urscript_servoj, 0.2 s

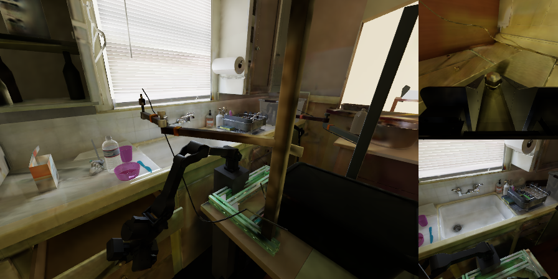R joints 97 159 100 7 23 -84, -7 589 28, 32 62 -72, 0 76 65, 24. Camera -508 616 643, 70 -62 -35, -66 -75 1
servoj([1.7006, 2.7719, 1.7475, 0.1241, 0.4042, -1.4687])
rq_move(184)

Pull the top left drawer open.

servoj([1.7252, 2.7736, 1.7578, 0.1112, 0.4098, -1.4493])
rq_move(219)
